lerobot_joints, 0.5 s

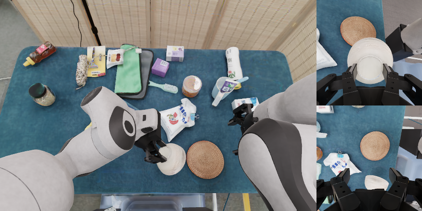R joints 1 -41 -4 -155 5 114 40, 326 -243 293, 0 11 -99, -100 -2 -1, 73. L joints -13 -3 -15 -149 -56 129 56, 310 -41 146, -30 -56 -77, -93 2 36, 47. Camera 210 -8 831, 37 -3 -93, -2 -100 3
{"right_j1.pos": 1.1, "right_j2.pos": -41.5, "right_j3.pos": -3.8, "right_j4.pos": -155.3, "right_j5.pos": 4.6, "right_j6.pos": 114.0, "right_j7.pos": 40.0, "right_grip.pos": 86, "left_j1.pos": -12.7, "left_j2.pos": -2.9, "left_j3.pos": -14.6, "left_j4.pos": -149.1, "left_j5.pos": -56.1, "left_j6.pos": 128.9, "left_j7.pos": 55.8, "left_grip.pos": 56}

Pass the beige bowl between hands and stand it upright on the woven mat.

{"right_j1.pos": 8.5, "right_j2.pos": -41.5, "right_j3.pos": -27.1, "right_j4.pos": -162.8, "right_j5.pos": 24.0, "right_j6.pos": 122.8, "right_j7.pos": 15.0, "right_grip.pos": 42, "left_j1.pos": -6.5, "left_j2.pos": 11.6, "left_j3.pos": -9.4, "left_j4.pos": -142.1, "left_j5.pos": -71.6, "left_j6.pos": 104.1, "left_j7.pos": 72.0, "left_grip.pos": 9}
